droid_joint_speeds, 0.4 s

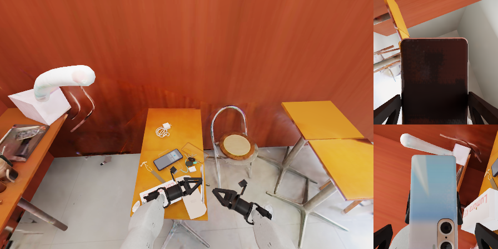R joints 3 -7 5 67 -47 -34 63, 500 -65 194, 48 86 16, 34 -2 -94, 89. L joints 5 6 -11 -61 44 37 63, 539 7 207, 36 -92 13, -34 0 94, 73. Torso joints -100. Base. Camera 156 59 976, 69 0 -72, 0 -100 0

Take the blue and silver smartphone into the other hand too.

[-0.03, 0.08, 0.02, 0.00, 0.00, -0.01, -0.09, 0.01, 0.00, 0.00, 0.00, 0.00, 0.00, 0.00, 0.00, 0.38, 0.000, 0.000, 0.000, 0.000]
